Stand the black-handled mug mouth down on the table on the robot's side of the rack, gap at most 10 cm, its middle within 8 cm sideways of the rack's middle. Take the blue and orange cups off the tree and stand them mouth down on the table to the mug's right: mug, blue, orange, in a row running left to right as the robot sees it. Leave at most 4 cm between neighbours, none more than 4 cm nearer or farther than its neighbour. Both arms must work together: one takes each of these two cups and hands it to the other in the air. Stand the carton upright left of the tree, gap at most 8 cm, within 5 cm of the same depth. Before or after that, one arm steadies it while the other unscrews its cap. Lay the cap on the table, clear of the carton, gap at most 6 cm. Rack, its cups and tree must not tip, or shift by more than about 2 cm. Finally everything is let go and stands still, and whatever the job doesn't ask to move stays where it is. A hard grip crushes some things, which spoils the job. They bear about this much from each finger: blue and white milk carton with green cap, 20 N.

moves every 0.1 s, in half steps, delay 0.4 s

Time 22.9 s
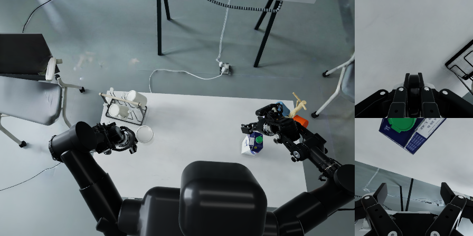C564 R591755368484583554410510458087e630685283 L443779346514596523446488583016e424661306

R584520536520506461500 L461542486492448494490e474540495
R554522531516504467500 L475538489494458494490
R540522528515504471500 L482534493494466496490
R519520521511502479500 L492526496496476498490
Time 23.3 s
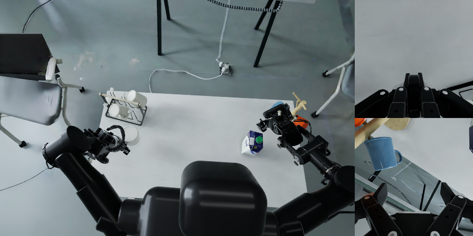C564 R615756378514572568417546468087e630686283 L430787343507597522414495550015e418667304

R511518513505502486500 L496520498496484500490
R504510508504500494500 L498510498498492500490
R500504502
hold
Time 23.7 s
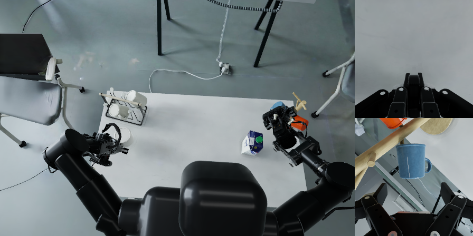C564 R624760384529559575428565476087e628691286 L426793342505598519404500527015e415672304

hold
hold
R509508510498502500493 L500506500502500502490
R513516517498502500493 L502510500504500506490
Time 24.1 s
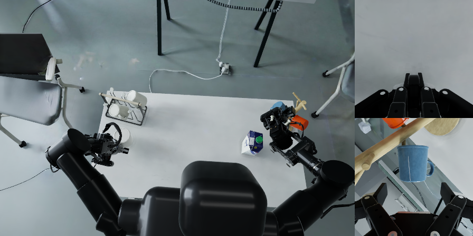C564 R624761385531557576430568478087e627693287 L426795342504598519403500523015e416674305

R516522529500500498495 L504518498504500506490
R516526537 L506524500
R514528537 L502526498
R512524535 L502524500e494526500
R507518526 L502518500e492522496
